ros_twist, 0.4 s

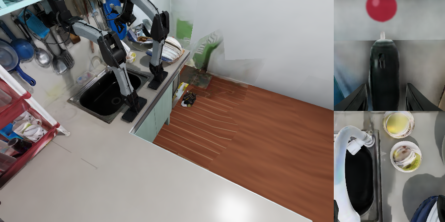R 269 -202 453, 44 -1 -90, -1 -100 0, 98. L 524 113 600, 100 0 -1, 0 -100 0, 39. Camera -467 617 962, 27 -53 -80, -89 -46 0

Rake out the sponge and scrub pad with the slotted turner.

right_twist: {linear: {x: 0.000, y: 0.000, z: 0.000}, angular: {x: 0.00, y: 0.00, z: 0.00}}
right_gripper: {position: 0.098}
left_twist: {linear: {x: 0.000, y: 0.000, z: -0.002}, angular: {x: 0.00, y: 0.02, z: 0.00}}
left_gripper: {position: 0.000}
